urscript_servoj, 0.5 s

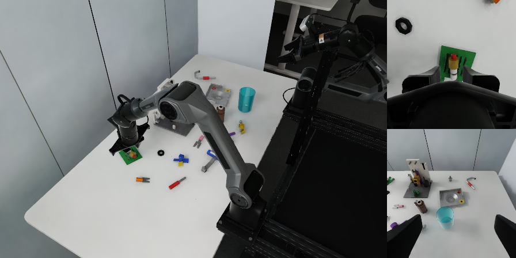R joints 4 1 -29 0 63 -1, 111 -298 295, 85 5 -52, 6 -100 0, 100. L joints -1 128 -85 -17 39 23, 464 243 62, 21 -19 -96, 25 96 -13, 35. Camera -106 758 851, 37 -63 -69, -86 -51 0
servoj([0.0730, 0.0122, -0.5089, 0.0070, 1.1002, -0.0200]) # right
rq_move(0) # right
servoj([-0.0112, 2.2426, -1.4771, -0.2968, 0.6853, 0.4060]) # left
rq_move(166) # left

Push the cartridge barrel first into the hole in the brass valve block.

servoj([-0.0117, 2.2793, -1.4867, -0.3114, 0.6548, 0.4228]) # left
rq_move(169) # left
